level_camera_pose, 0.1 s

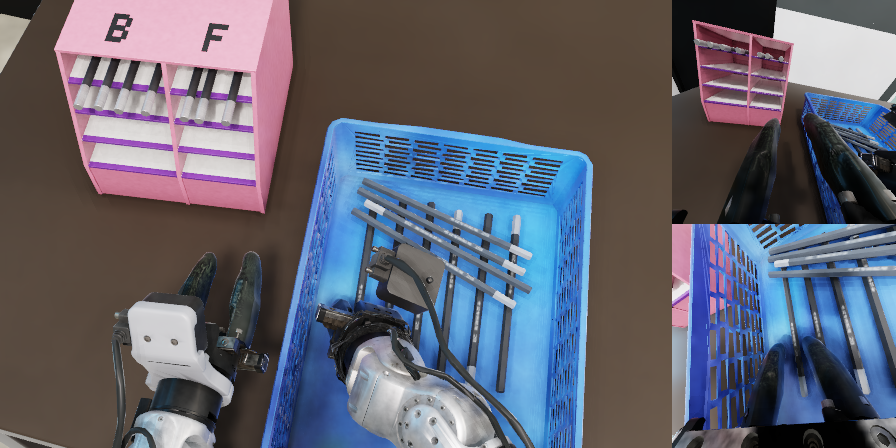R 19 713 272, -12 76 63, 94 29 -16, 19. L -88 623 276, 20 9 98, 96 -24 -17, 24. Camera 730, 0 89 45, 100 0 0
R505678318488576563594529484019 L478656319520509598596476483024

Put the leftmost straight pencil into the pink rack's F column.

R505680317489578562595527484000
